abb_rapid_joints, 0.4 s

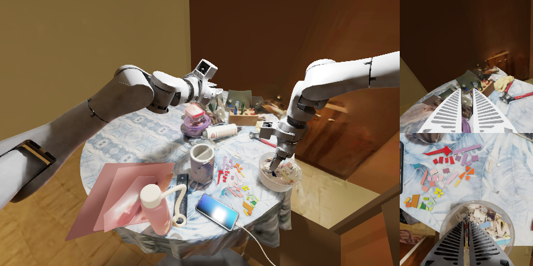R joints 61 -53 -131 -105 61 -59 31, 471 -288 92, 0 0 -100, 90 -45 0, 8. L joints 2 40 47 -122 -57 53 22, 678 -52 344, 79 -50 -36, -60 -73 -32, 23. Base. Camera 56 24 647, 75 -1 -66, -1 -100 1
T_ROB_R: MoveAbsJ [60.7,-53.3,-131.1,-105.5,61.3,-58.7,30.9], vmax, fine, tool0;
T_ROB_R: g_MoveTo 8.2;
T_ROB_L: MoveAbsJ [2.2,39.8,47.3,-121.8,-57.4,53.3,22.3], vmax, fine, tool0;
T_ROB_L: g_MoveTo 22.9;
Set_base [0.0,0.0,0.0];

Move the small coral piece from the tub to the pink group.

T_ROB_R: MoveAbsJ [60.7,-53.9,-125.5,-111.9,71.3,-64.2,21.5], vmax, fine, tool0;
T_ROB_R: g_MoveTo 4.9;
T_ROB_L: g_MoveTo 23.5;
